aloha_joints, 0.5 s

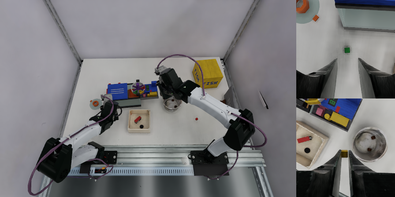R joints 42 88 77 -37 7 9, 306 -48 209, 59 36 -72, 51 -86 -1, 11. L joints -26 62 22 -11 -27 -26, 250 256 58, 71 15 -68, 19 -98 -2, 34. Camera -177 15 966, 51 2 -86, 0 -100 -2
[-0.450, 1.074, 0.386, -0.193, -0.465, -0.459, 0.40, 0.733, 1.538, 1.344, -0.638, 0.128, 0.165, 0.13]

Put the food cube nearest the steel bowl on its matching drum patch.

[-0.421, 1.152, 0.336, 0.005, -0.486, -0.464, 0.40, 0.793, 1.989, 1.882, -0.714, -0.017, 0.002, 0.00]
